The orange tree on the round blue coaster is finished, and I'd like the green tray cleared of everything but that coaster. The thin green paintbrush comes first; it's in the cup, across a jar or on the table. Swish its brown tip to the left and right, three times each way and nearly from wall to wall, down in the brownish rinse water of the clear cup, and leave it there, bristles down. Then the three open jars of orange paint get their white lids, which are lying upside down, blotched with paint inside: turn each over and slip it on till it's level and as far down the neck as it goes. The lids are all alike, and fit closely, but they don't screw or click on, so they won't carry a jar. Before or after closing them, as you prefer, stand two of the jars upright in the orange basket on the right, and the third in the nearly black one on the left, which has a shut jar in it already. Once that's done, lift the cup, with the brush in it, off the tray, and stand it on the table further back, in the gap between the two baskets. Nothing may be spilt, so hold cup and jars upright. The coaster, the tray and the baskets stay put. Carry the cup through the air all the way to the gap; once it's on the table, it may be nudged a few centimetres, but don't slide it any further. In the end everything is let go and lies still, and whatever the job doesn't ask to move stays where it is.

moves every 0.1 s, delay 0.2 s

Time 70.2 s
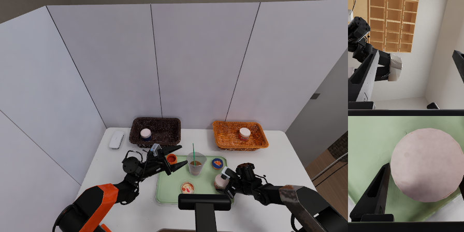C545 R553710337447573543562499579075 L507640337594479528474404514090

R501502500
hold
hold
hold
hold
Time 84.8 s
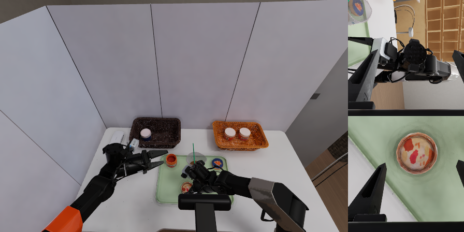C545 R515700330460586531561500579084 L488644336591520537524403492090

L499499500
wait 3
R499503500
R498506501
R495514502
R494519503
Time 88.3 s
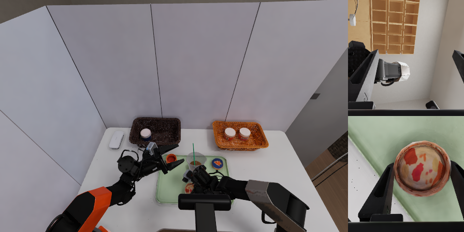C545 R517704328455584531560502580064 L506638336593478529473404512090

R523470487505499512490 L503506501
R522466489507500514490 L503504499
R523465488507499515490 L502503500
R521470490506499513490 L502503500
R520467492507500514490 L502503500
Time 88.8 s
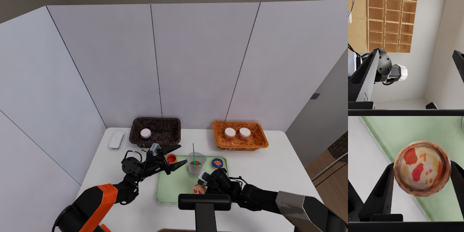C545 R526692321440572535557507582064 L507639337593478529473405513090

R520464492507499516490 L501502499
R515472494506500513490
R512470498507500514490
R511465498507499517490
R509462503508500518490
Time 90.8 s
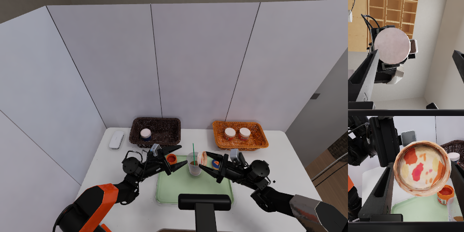C545 R522641335409487540538516591064 L507640337593478528473405515090

R492496508500499503490
R493496506501499503490
R494496505501499503490
R494497504500499503490
R494496504501500502490
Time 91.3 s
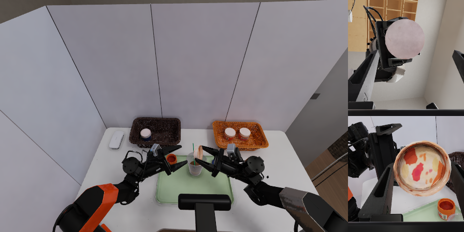C545 R519638339410481539537516592064 L507640337593478528473405515090

R495496504501500502490
R497497503
R498499501
hold
hold
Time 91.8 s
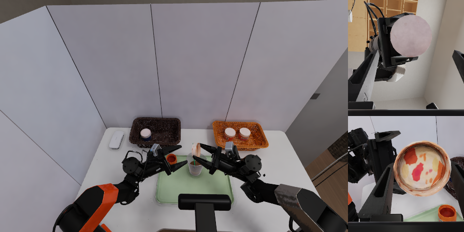C545 R517637340410479539536516592064 L507640337593478528473405515090

hold
L503500501
L506499502
L514498504
L519498506500501501500
L515500504
L513500505
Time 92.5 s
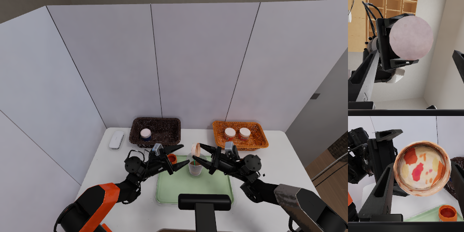C545 R517637340410478539536516592064 L511639337594478528474405515090

L513500505
L513500504
L510501504
L506501503
L506500503
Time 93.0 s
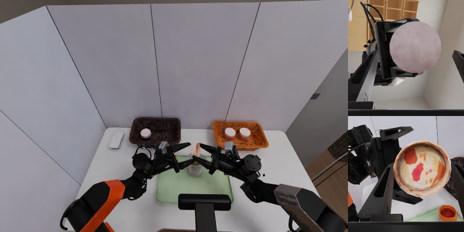C545 R517637340410478539536516592064 L517639338594479527474405515090

L507499503
L508498503
L508499504
L505500503
L503501502
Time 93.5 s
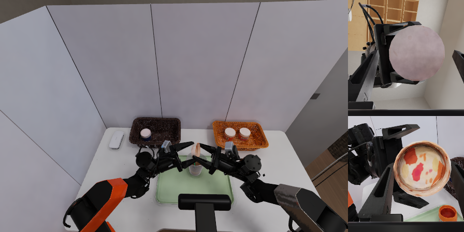C545 R517637340410478539536516592064 L519638339594479527474405515090

L502501502
hold
hold
hold
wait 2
L500500500501500500492
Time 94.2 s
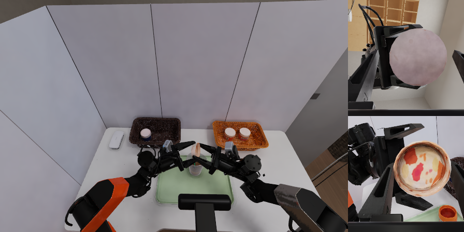C545 R517637340410478539536516592064 L520638340594479527474405515090

L500500500501500500492
L500500500500500500484
L499500500500500500484
L499499500500500500484
L500499500500500500484
L499500500500500500484
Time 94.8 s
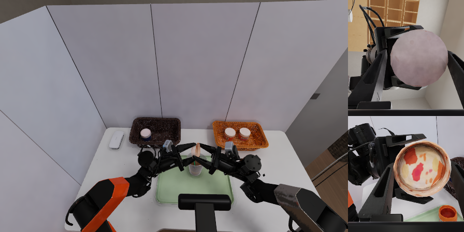C545 R517637340410478539536516592064 L520638340594479528474404515065

L500500499500500500484
L500500500500500500492
L500500499500501500492
L500500500500500500492
hold
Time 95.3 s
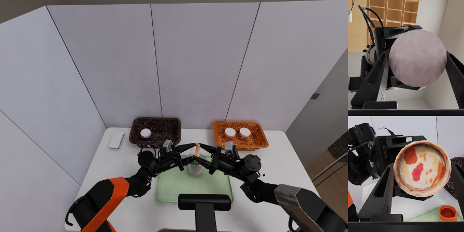C545 R517637340410478539536516592064 L520638340594479528474405515063

hold
hold
R500500500500500500528
R500500500500500500528
R500500500500500500518
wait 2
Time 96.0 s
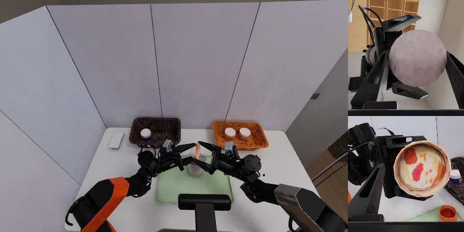C545 R517637340410478539536516592090 L520638340594479528474405515063

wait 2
R501500500
hold
R509503497 L496501500
R517505494 L492502500
R524513492499502498500 L485506502502500502490
R529514490499504497500 L478508503503499503490
R525523493498507494500 L475512505506498507490
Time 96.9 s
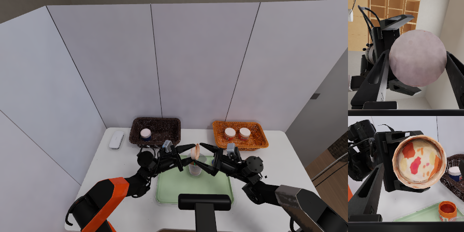C545 R521640339410480539536517592090 L518640340595480526476404515063

R520528496497510492500 L475514505508498510490
R512534499496512490500 L480515506509497513490
R506537501495512489500 L484515506510497514490
R501526499496507492500 L490508503506498509490
R500527501496508492500 L490506504507498509490
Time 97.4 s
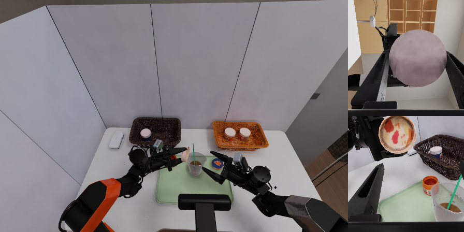C545 R530655338417495556555516582090 L509649342596495527495400500063

R501533503496511490500 L490510504510498512490
R499529500496507491500 L491507504506498509490
R499532501495507491500 L491507504506498509490
R500537503495510489500 L490511505509498512490
R499531501495507491500 L492508504506498509490
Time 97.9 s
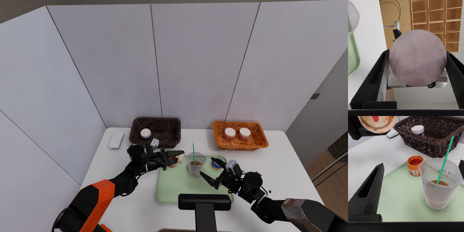C545 R531666340428508569569512571090 L506655344595509529513402487063

R498533501495507491500 L491508504507498509490
R501537504495511489500 L490511505510498512490
R499533501495507490500 L491508505506498509490
R498533501494507490500 L491508505506498509490
R501537503494511489500 L490512506510497513490
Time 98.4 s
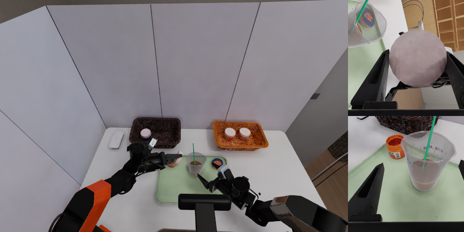C545 R531681341442523578581506558090 L502661345592522532531408475063

R499531502495507491500 L492509504507497509490
R497518500497502495500 L492509503507498510490
R499507500 L489514505510498514490
R499502500 L488516506510498515490
L488516506511498516490
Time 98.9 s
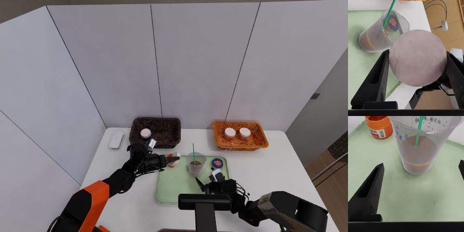C545 R531691342454533582587500549090 L498668348585536540551423462063

L488517506511497516490
L489517505510497515490
L490518503510498516490
L490519503510499516490
L491519502510499516490
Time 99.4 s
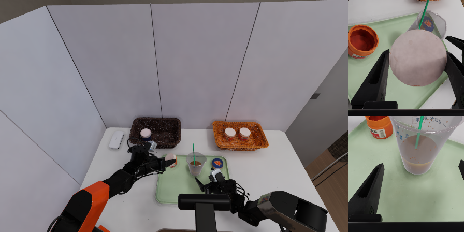C545 R531691342454534582587500549090 L491677352570548553571450451063

L490519503510498516490
L492518503510499514490
L494516503508499512490
L495515502506499510490
L498509500503500506490
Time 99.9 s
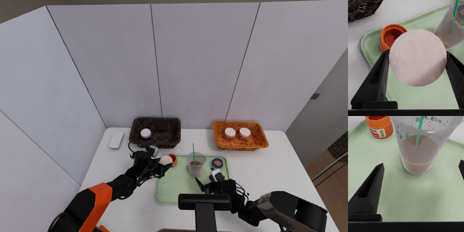C545 R531691342454534582587500549090 L486685354554554564582480447063

L498508500502500505490
L498507502503500505490
L497509501503500506490
L497509501503499506490
L497509501503499506490
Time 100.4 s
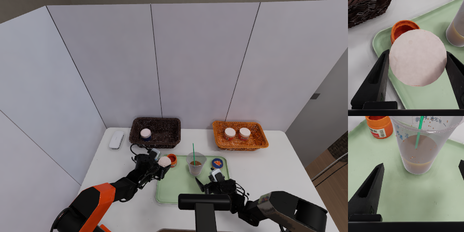C545 R531691342454534582587500549090 L484688355549554568584492446063

L498508501503500505490
L500505500502500503490
L501503500
L501502500
hold
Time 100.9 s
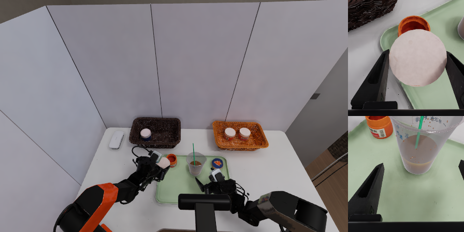C545 R531691342454534582587500549090 L483690355544554571585500447063

hold
hold
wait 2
L502501503
L503503505
L507507512
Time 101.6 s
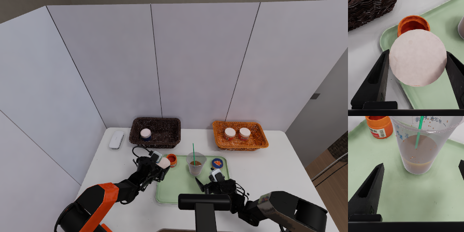C545 R531691342454534582587500549090 L483691356544554571585500447063

L511510518
L513513521
L513516521
L510516517
L508515513
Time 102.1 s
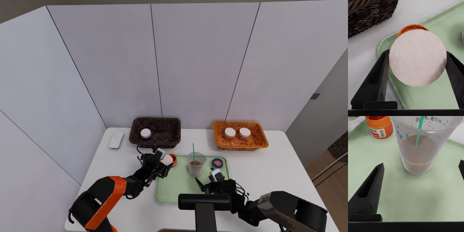C545 R531691342454534582587500549090 L488694363544554572585500447063

L506511510
L505507509
L504504508498501500490
L504502507
L503503506495500503490
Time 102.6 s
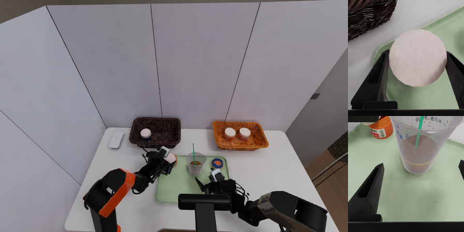C545 R531691342454534582587500549090 L491699367544555571585500447063

L502506505492499505490
L502504505490500506490
L501504504489500506490
L501504504488500506490
L501505503488499507490
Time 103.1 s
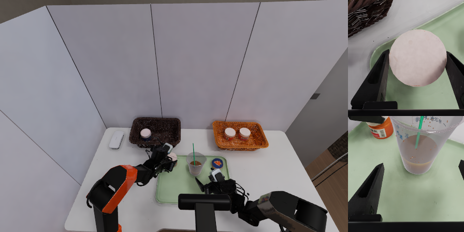C545 R531691342454534582587500549090 L492701369539568562584500446063

L500505503488499507490
L500505503488500507490
L500507503492499505490
L500507503496499502490
L499506501
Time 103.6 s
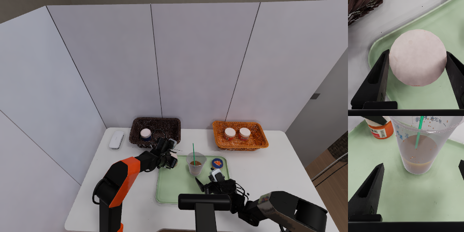C545 R531691342454534582587500549090 L493703370531582549584500446063

L499505500
L499505500
L498504500
L498504499
L499504499
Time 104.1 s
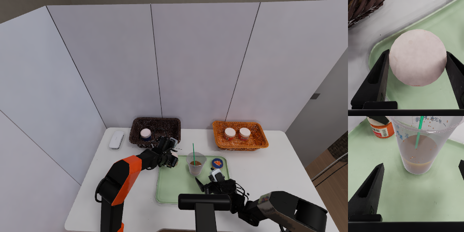C545 R531691342454534582587500549090 L493703370531582549584500446063

L499504499
L499504499
L498504499
L498503499
L498503499
L499503500
L499503499
L499503500
L499503499
L499503499
L499503499
L499503499
L499503500
L499502500
L499502500499500501514
L499502500499500501513
L500500500500500500508
L502491503503500498500
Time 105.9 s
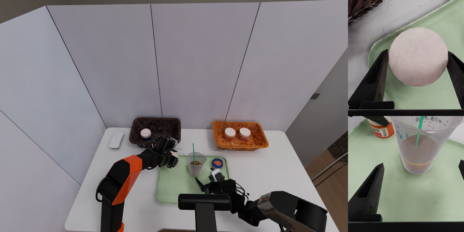C545 R531691342454534582587500549090 L492706369528584545585500447074

L502489503503500498500
L501491502
L501494501
L501497501
L501502500502500499500
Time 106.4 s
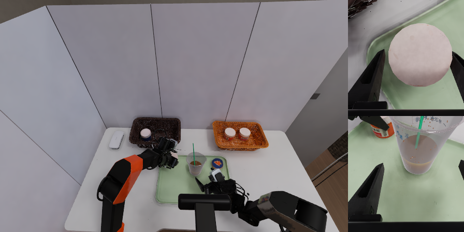C545 R531691342454534582587500549090 L492705370529584547585500447075

L500506500503500498500
L499511497502500498500
L499511497502500499500
L499510498502500499500
L500509498502500499500
